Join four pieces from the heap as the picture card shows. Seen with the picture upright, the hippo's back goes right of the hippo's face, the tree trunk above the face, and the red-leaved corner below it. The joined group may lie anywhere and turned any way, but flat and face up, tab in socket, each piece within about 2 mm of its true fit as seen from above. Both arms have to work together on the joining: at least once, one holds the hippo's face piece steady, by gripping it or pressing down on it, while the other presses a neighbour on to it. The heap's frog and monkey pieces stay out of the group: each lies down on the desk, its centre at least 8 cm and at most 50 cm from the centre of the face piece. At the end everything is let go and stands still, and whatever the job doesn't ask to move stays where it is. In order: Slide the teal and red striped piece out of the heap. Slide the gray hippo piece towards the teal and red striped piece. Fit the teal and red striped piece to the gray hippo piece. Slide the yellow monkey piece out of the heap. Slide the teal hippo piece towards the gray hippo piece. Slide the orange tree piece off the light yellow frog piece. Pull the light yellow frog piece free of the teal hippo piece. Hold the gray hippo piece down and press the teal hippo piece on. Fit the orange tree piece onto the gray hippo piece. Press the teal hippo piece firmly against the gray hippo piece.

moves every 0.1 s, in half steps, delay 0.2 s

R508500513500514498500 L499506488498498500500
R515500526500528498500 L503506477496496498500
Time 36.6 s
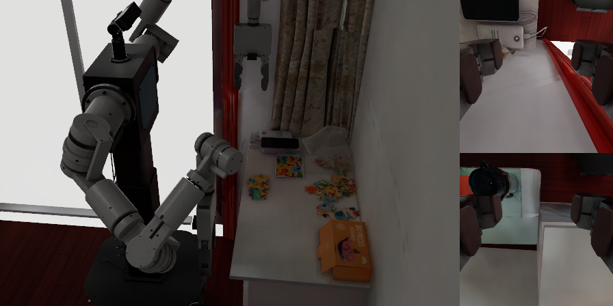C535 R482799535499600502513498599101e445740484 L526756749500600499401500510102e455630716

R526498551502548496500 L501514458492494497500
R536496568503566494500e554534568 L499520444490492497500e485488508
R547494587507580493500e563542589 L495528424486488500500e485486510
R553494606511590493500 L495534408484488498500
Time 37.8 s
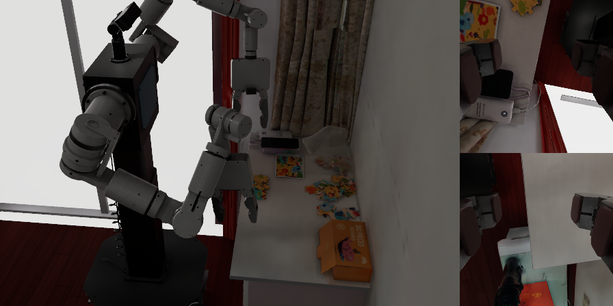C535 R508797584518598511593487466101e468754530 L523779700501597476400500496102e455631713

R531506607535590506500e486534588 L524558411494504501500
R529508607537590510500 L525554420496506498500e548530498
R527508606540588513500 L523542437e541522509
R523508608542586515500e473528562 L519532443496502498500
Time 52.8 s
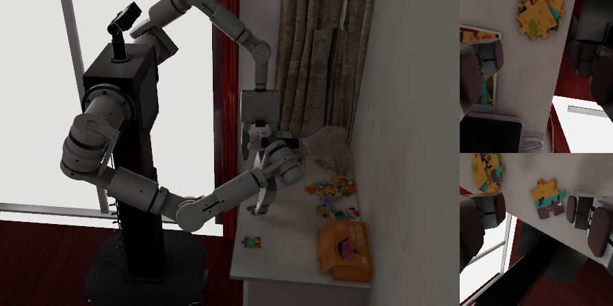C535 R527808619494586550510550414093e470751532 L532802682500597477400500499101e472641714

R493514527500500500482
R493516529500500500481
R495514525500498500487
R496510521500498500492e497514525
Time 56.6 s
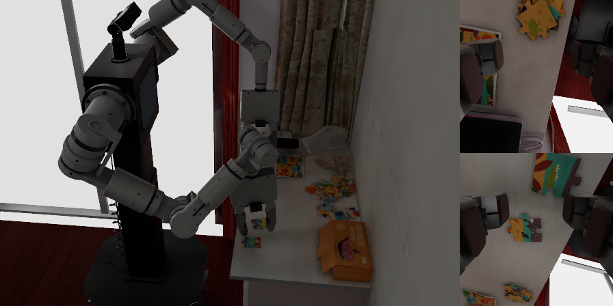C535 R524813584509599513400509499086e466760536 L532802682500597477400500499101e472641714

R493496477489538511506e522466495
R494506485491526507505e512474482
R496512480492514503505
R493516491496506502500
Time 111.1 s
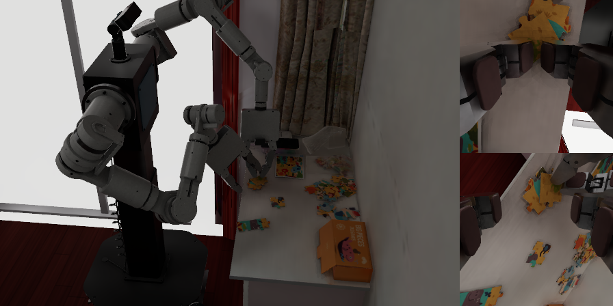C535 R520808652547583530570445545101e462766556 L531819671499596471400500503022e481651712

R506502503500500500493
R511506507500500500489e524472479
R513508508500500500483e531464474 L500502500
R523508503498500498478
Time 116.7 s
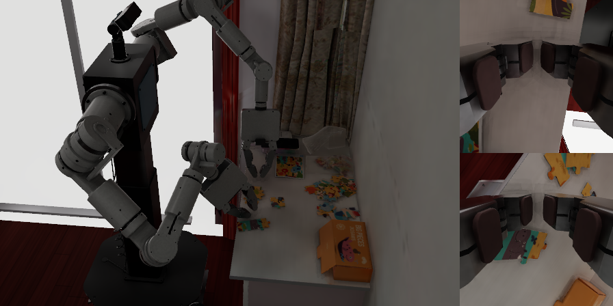C535 R520819615547583531570444544026e450765512 L531819671499596471400500503021e481651712

hold
hold
hold
hold
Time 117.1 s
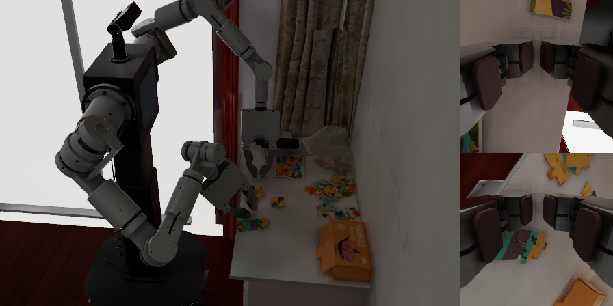C535 R520819615547583531570444544026e450765512 L531819671499596471400500503020e481651712

hold
hold
hold
hold
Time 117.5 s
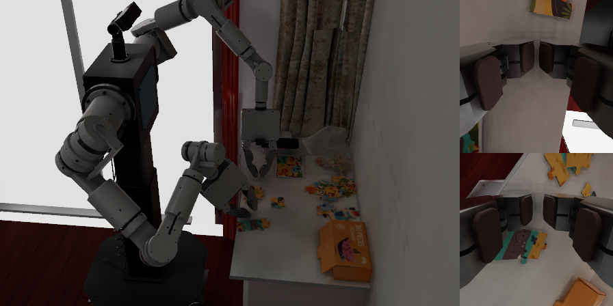C535 R520819615547583531570444544026e450765512 L531819671499596471400500503019e481651712

hold
hold
hold
hold
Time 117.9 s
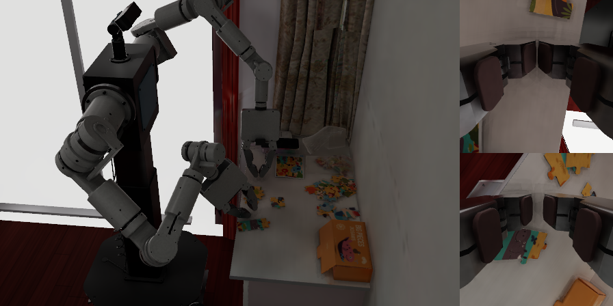C535 R520819615547583531570444544026e450765512 L531819671499596471400500503019e481651712

hold
hold
hold
hold
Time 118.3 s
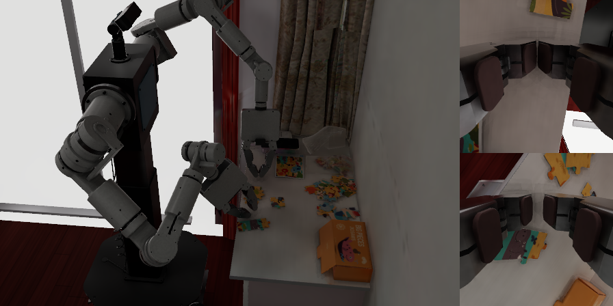C535 R520819615547583531570444544026e450765512 L531819671499596471400500503020e481651712

hold
hold
hold
hold
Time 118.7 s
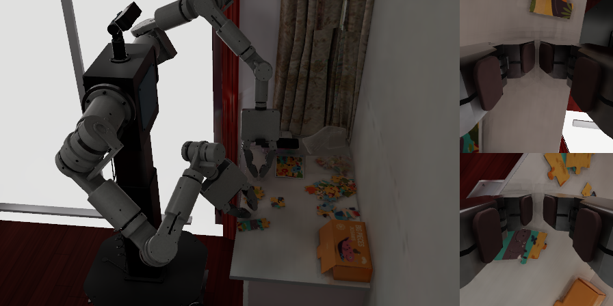C535 R520819615547583531570444544026e450765512 L531819671499596471400500503020e481651712

hold
hold
hold
hold
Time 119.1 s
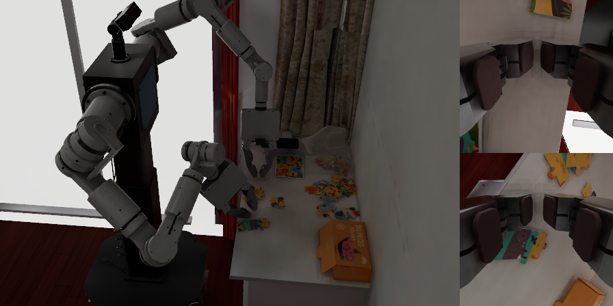C535 R520819615547583531570444544026e450765512 L531819671499596471400500503022e481651712

hold
hold
hold
hold
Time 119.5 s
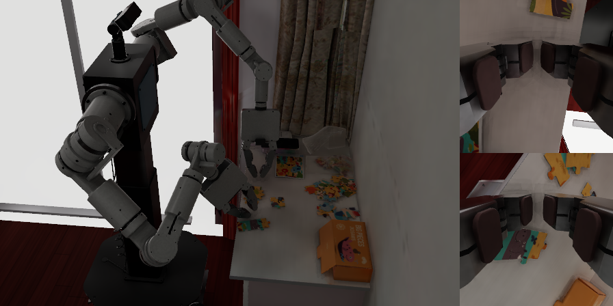C535 R520819615547583531570444544026e450765512 L531819671499596471400500503021e481651712

hold
hold
hold
hold
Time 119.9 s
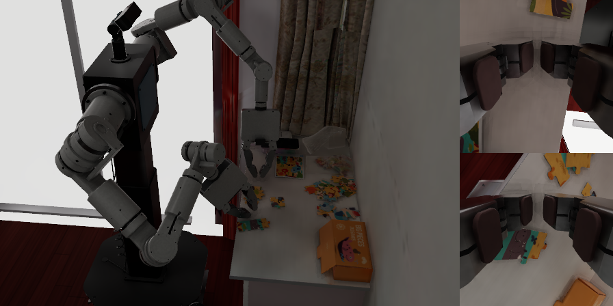C535 R520819615547583531570444544026e450765512 L531819671499596471400500503020e481651712

hold
hold
hold
hold
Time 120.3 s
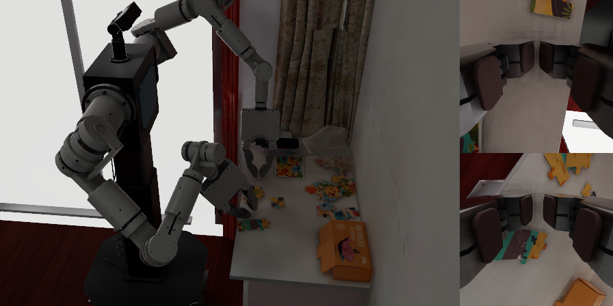C535 R520819615547583531570444544026e450765512 L531819671499596471400500503019e481651712

hold
hold
hold
hold
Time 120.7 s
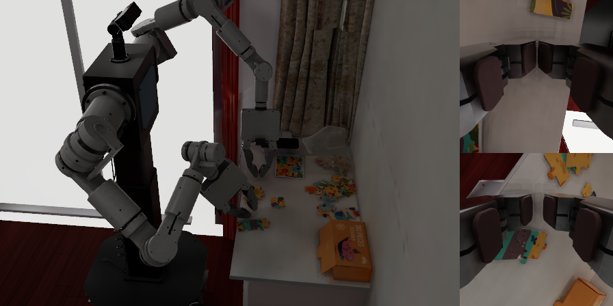C535 R520819615547583531570444544026e450765512 L531819671499596471400500503019e481651712

hold
hold
hold
hold
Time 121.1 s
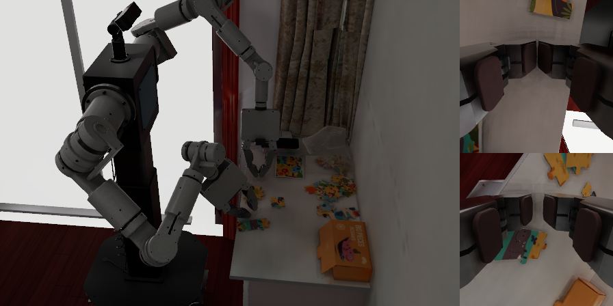C535 R520819615547583531570444544027e450765512 L531819671499596471400500503020e481651712

hold
hold
hold
hold
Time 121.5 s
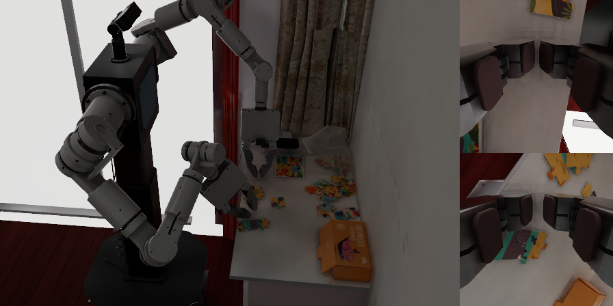C535 R520819615547583531570444544027e450765512 L531819671499596471400500503021e481651712

hold
hold
hold
hold
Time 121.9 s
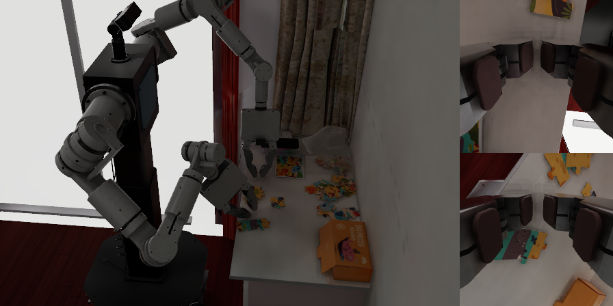C535 R520819615547583531570444544027e450765512 L531819671499596471400500503022e481651712

hold
hold
hold
hold
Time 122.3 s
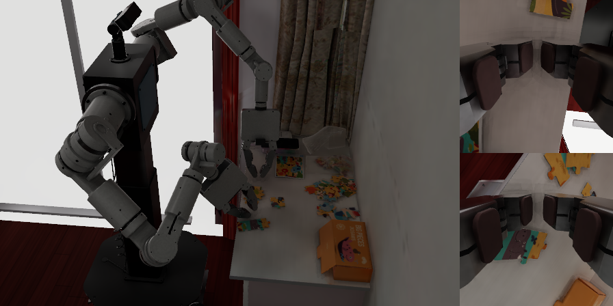C535 R520819615547583531570444544027e450765512 L531819671499596471400500503021e481651712

hold
hold
hold
hold
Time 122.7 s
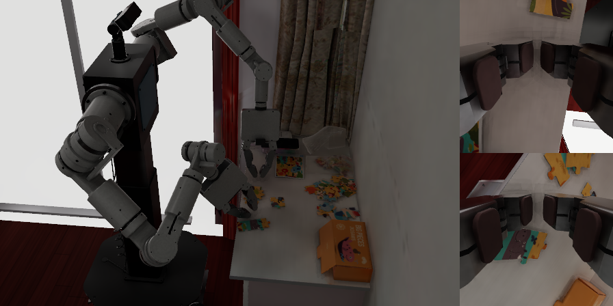C535 R520819615547583531570444544027e450765512 L531819671499596471400500503020e481651712

hold
hold
hold
hold
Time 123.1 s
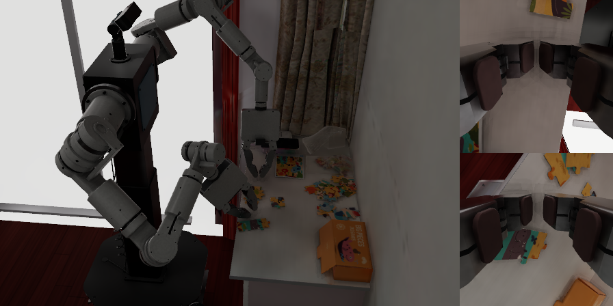C535 R520819615547583531570444544027e450765512 L531819671499596471400500503019e481651712

hold
hold
hold
hold
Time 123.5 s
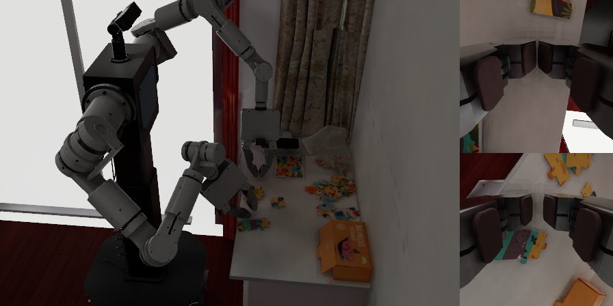C535 R520819615547583531570444544027e450765512 L531819671499596471400500503019e481651712

hold
hold
hold
hold
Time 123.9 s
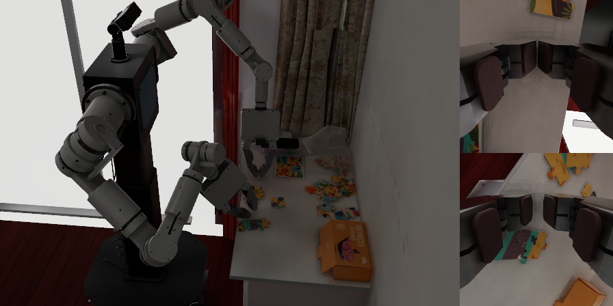C535 R520819615547583531570444544027e450765512 L531819671499596471400500503020e481651712

hold
hold
hold
hold
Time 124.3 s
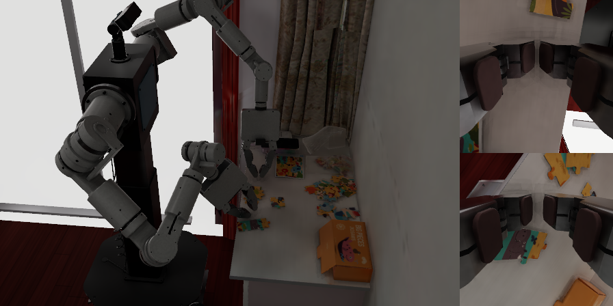C535 R520819615547583531570444544027e450765512 L531819671499596471400500503021e481651712

hold
hold
hold
hold
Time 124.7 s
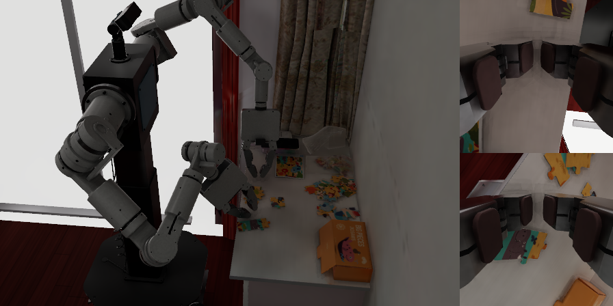C535 R520819615547583531570444544027e450765512 L531819671499596471400500503022e481651712

hold
hold
hold
hold
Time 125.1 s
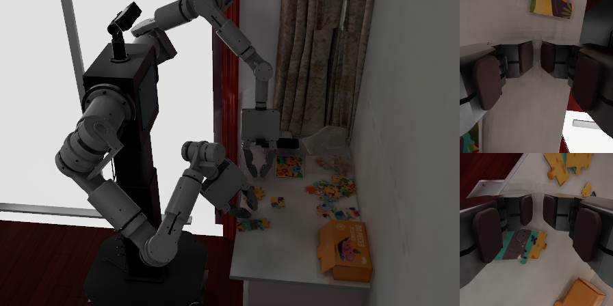C535 R520819615547583531570444544027e450765512 L531819671499596471400500503021e481651712

hold
hold
hold
hold
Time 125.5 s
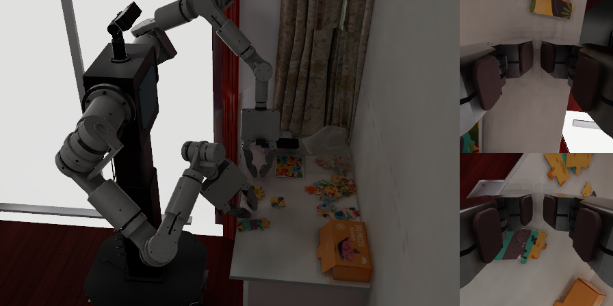C535 R520819615547583531570444544027e450765512 L531819671499596471400500503020e481651712

hold
hold
hold
hold
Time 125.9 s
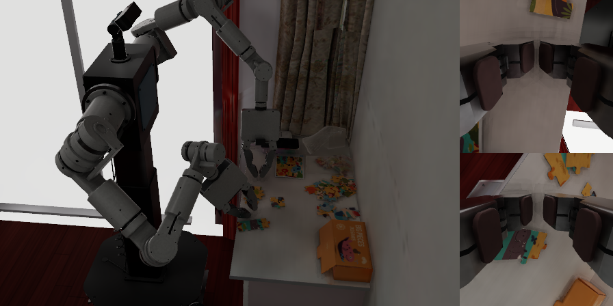C535 R520819615547583531570444544027e450765512 L531819671499596471400500503019e481651712

hold
hold
hold
hold
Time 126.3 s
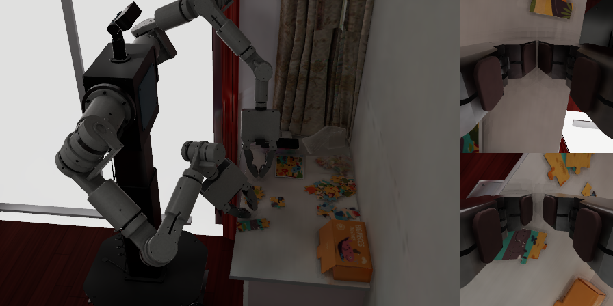C535 R520819615547583531570444544027e450765512 L531819671499596471400500503019e481651712

hold
hold
hold
hold
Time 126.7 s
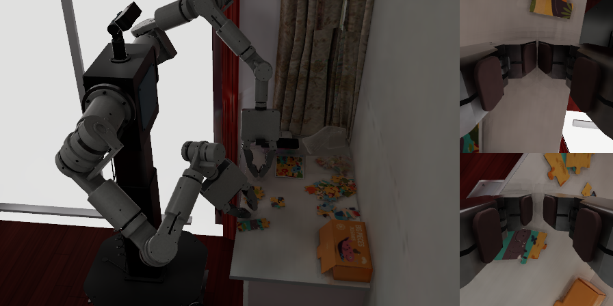C535 R520819615547583531570444544027e450765512 L531819671499596471400500503020e481651712

hold
hold
hold
hold
